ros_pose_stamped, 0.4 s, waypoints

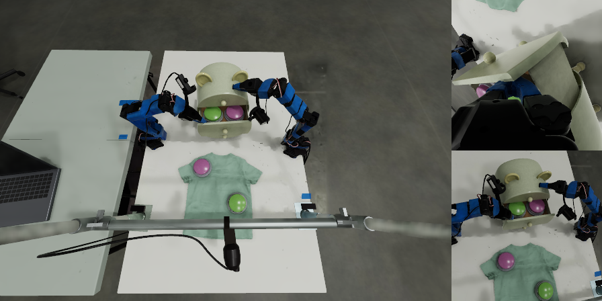R 121 -49 239, 34 82 -47, -32 57 76, 0. L 19 89 162, 4 -64 -77, 36 73 -58, 0. Camera -275 -21 671, 33 1 -94, 6 -100 1
right_pose: {position: {x: 0.1214, y: -0.0491, z: 0.2394}, orientation: {x: -0.060, y: 0.854, z: 0.461, w: 0.234}}
right_gripper: {position: 0.0000}
left_pose: {position: {x: 0.0190, y: 0.0891, z: 0.1617}, orientation: {x: 0.166, y: 0.926, z: -0.329, w: 0.079}}
left_gripper: {position: 0.0000}

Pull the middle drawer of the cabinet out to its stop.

right_pose: {position: {x: 0.1216, y: -0.0471, z: 0.2288}, orientation: {x: -0.060, y: 0.854, z: 0.460, w: 0.234}}
left_pose: {position: {x: -0.0042, y: 0.0860, z: 0.1622}, orientation: {x: 0.199, y: 0.919, z: -0.333, w: 0.068}}
